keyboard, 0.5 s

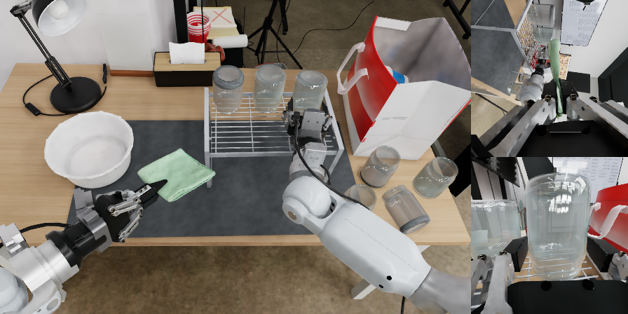R 209 643 647, 11 0 99, 99 1 -11, 74. L -103 531 319, 67 15 73, -2 -97 23, 6. Camera 857, 3 81 58, 100 -4 0

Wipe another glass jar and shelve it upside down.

R> f7 w1 x40 L> x6
